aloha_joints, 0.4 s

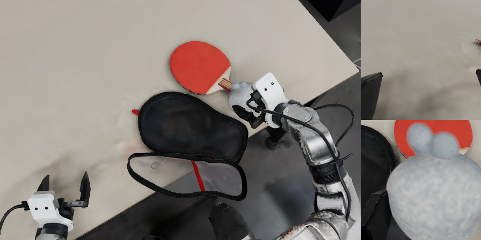R joints 0 -47 -26 -16 35 64 26, 302 -300 94, 79 13 -60, 14 -99 -3, 66. L joints -11 27 6 -9 -22 38 -31, 362 139 84, 81 -50 -31, -49 -86 11, 82. Camera 110 3 844, 29 -18 -94, -54 -84 0
[-0.187, 0.466, 0.097, -0.154, -0.391, 0.664, -0.544, 1.00, 0.002, -0.817, -0.452, -0.279, 0.612, 1.112, 0.452, 0.80]

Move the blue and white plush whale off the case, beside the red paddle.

[-0.187, 0.466, 0.097, -0.154, -0.391, 0.664, -0.544, 1.00, -0.435, -0.838, -0.431, 0.401, 0.435, 1.100, 0.222, 0.54]
